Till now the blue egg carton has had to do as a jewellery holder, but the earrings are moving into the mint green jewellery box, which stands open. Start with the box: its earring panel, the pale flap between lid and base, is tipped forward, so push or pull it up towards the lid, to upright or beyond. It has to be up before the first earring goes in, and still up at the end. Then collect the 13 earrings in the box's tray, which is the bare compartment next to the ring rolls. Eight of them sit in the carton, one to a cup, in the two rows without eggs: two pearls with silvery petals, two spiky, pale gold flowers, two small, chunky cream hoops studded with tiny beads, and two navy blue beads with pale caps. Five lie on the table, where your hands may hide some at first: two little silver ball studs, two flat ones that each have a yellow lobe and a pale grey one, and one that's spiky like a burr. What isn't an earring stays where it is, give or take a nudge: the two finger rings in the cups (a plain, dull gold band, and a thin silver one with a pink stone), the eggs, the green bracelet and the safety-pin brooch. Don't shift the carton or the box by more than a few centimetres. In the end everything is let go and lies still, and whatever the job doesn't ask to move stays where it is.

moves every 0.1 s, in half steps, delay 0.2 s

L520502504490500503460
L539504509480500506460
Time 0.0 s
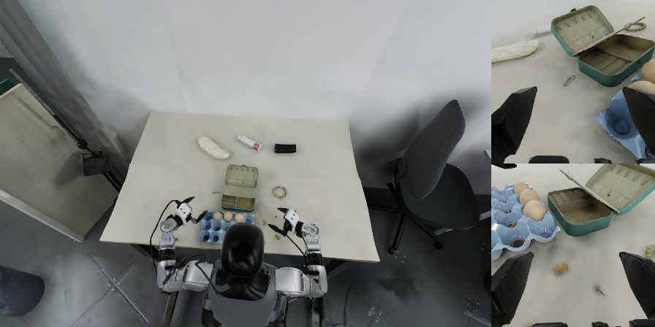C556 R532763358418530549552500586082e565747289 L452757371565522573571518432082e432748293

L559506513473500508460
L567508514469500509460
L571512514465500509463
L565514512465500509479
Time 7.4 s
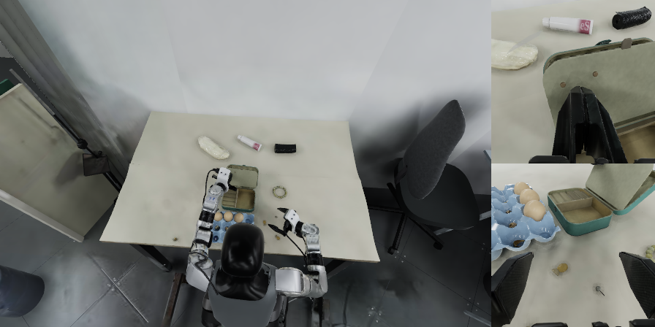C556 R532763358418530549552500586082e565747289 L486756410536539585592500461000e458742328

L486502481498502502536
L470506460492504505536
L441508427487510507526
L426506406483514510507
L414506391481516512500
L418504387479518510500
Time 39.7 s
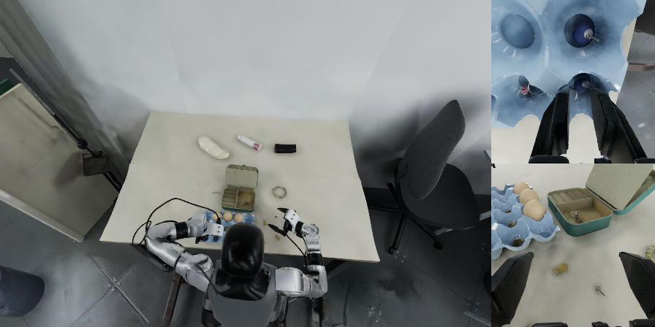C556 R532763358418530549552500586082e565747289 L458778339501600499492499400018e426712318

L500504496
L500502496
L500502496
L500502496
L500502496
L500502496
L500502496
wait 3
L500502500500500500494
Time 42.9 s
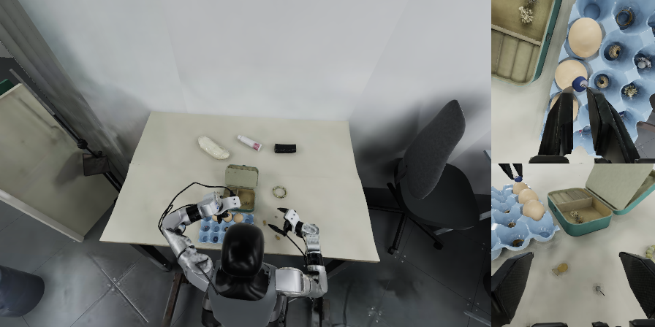C556 R532763358418530549552500586082e565747289 L485760361530595511526503403012e440715331

L596494610514448459500
L568522588514462473500
L542550563511476483500
L517566539507490493500
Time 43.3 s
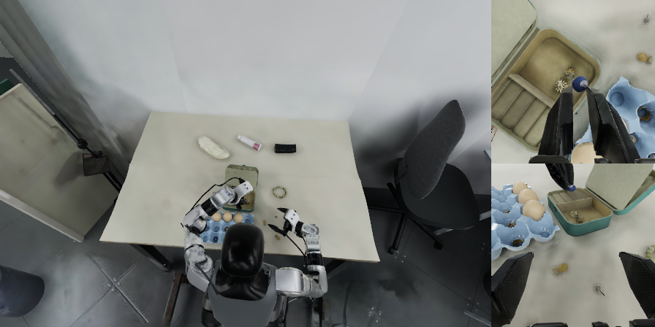C556 R532763358418530549552500586082e565747289 L504761377545585527553499415012e454725336

L514566525508498497500
L507548515506502499500
L509530509506502499500
L509508507
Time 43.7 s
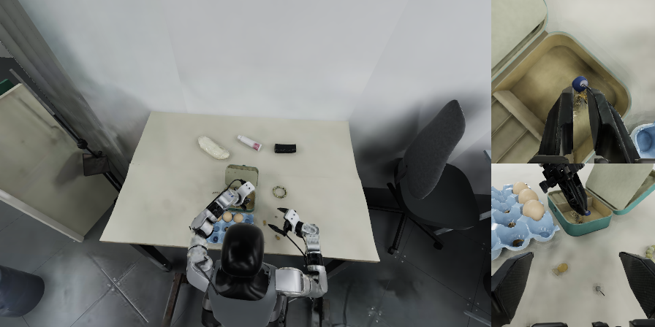C556 R532763358418530549552500586082e565747289 L506774383546582533560498420012e460731335

L506502503
L502498502
L502496502
L502496502
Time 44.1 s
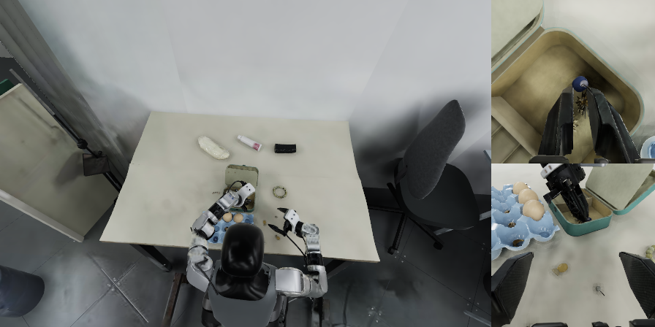C556 R532763358418530549552500586082e565747289 L507777384547581533559498420012e461732334

L502496502
L502496502
L502496502
L502496502
L502496502
L502496502
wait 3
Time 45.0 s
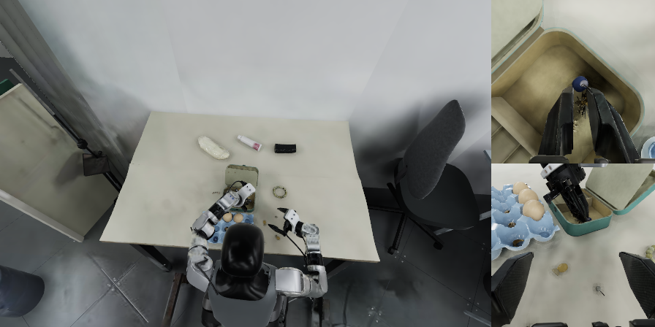C556 R532763358418530549552500586082e565747289 L507777384547582534559499419012e461732334

hold
L502498500500502498514
L502498500500502498513
L502498500500500498509
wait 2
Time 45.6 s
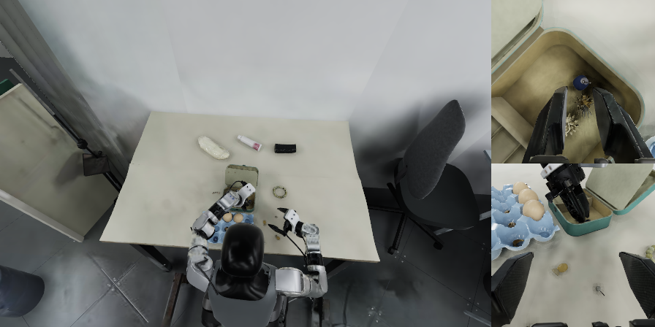C556 R532763358418530549552500586082e565747289 L507777384547582534559500419024e461732334

hold
L502466500
L502438500
L493416489500506502500
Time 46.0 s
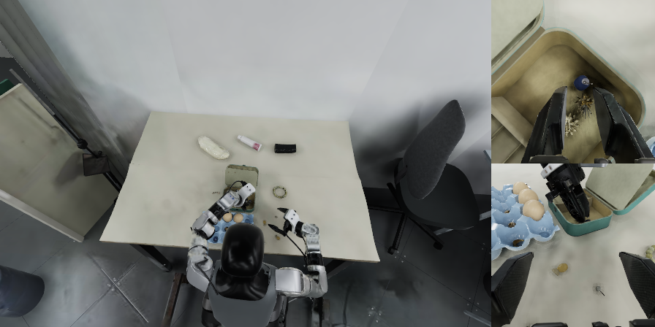C556 R532763358418530549552500586082e565747289 L507776384546582534559500419024e461732334

L486416475499512506500
L464444453495528516500
L454472434492542525500
L441498421493550533500
